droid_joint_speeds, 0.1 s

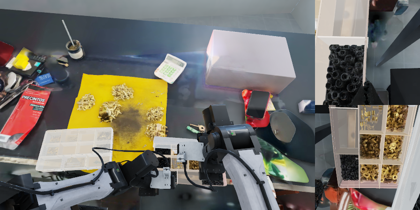R joints 11 73 68 -81 1 -82, 207 -189 173, 6 1 -100, 100 5 6, 91. L joints -54 83 31 -3 20 26, 138 -64 42, 3 -64 -77, -100 -5 1, 2. Camera 42 -37 800, 49 2 -87, 9 -100 2

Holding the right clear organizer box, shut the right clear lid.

[-0.05, 0.00, -0.03, -0.02, -0.04, -0.01, 0.04, 0.00, 0.00, 0.00, 0.01, 0.00, -0.01, 0.62]
